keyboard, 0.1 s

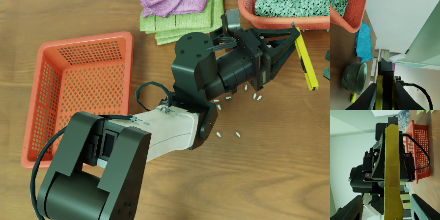R 89 662 358, -92 -2 38, -5 100 -7, 46. L 32 672 422, 88 12 46, 8 -99 10, 17. Camera 852, -24 88 41, 96 27 0

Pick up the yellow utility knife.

R> d4 f3 s2 e1 x1 L> a1 w1 x17
